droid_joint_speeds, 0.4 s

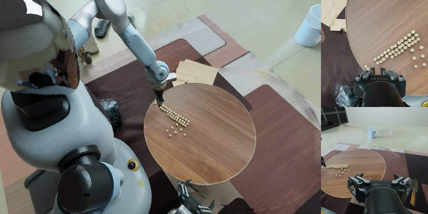R joints -110 77 71 136 18 -33 -38, 307 -323 266, 79 23 -57, 27 -96 -1, 104. L joints -34 -59 111 -89 -143 28 -30, 424 202 42, -1 0 -100, -23 -97 0, 19. Camera 83 -387 1152, 26 44 -86, 86 -51 0

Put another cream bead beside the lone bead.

[0.00, 0.00, 0.00, 0.00, 0.00, 0.00, 0.00, 0.00, -0.02, 0.07, 0.09, -0.02, -0.09, -0.11, 0.01, 0.81]
